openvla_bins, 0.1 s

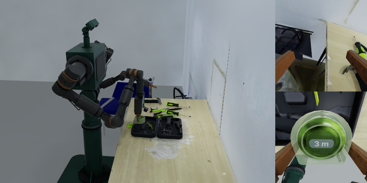R 6 161 1742, -4 94 35, -12 34 -93, 64. L 141 -38 2332, 92 39 5, 3 7 -100, 72. Camera 848, 0 -94 -34

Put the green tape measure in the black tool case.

127 132 125 129 127 128 82 128 128 128 128 128 128 255
